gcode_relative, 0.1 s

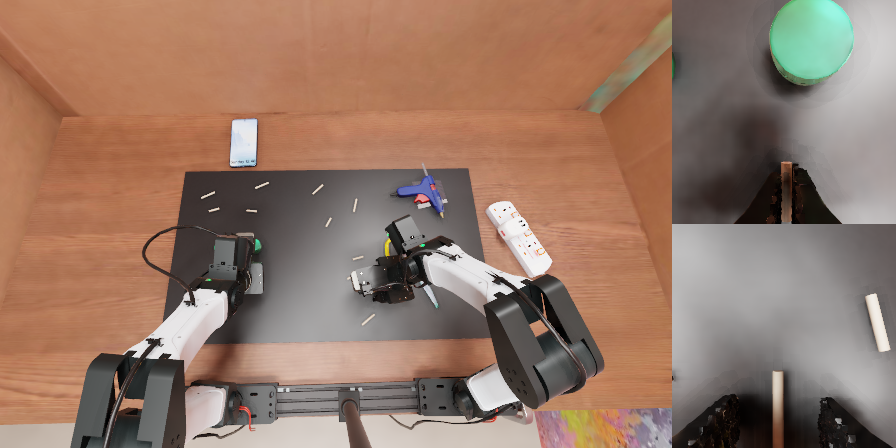R 232 -77 17, -9 41 -91, 98 21 -1, 36. L 284 225 22, 39 1 -92, -1 -100 -1, 4. Camera 80 33 853, 36 -2 -93, -3 -100 1

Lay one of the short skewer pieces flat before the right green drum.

T1 G91 G1 X0.0 Y0.4 Z0.0 A0.0 B0.0 C0.0 S35.6
T2 G91 G1 X0.0 Y0.0 Z0.0 A0.0 B0.0 C0.0 S0.0
